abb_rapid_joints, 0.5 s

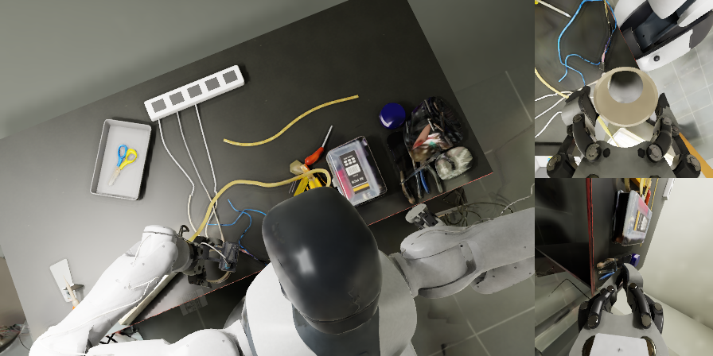R joints -63 19 -30 -132 -153 47 42, 126 -334 95, 80 25 -54, 51 17 84, 0. L joints -9 -18 32 -128 58 -51 -20, 201 190 97, -23 -37 -90, -87 50 1, 99. Camera 48 104 1800, 18 -7 -98, -39 -92 0
T_ROB_R: MoveAbsJ [-62.9,19.1,-30.2,-132.3,-153.1,46.7,42.5], vmax, fine, tool0;
T_ROB_R: g_MoveTo 0.0;
T_ROB_L: MoveAbsJ [-8.9,-18.3,31.6,-127.5,57.7,-51.4,-19.6], vmax, fine, tool0;
T_ROB_L: g_MoveTo 98.6;

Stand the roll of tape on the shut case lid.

T_ROB_L: MoveAbsJ [-12.5,-19.8,30.1,-129.7,49.3,-51.7,-25.2], vmax, fine, tool0;
T_ROB_L: g_MoveTo 57.3;
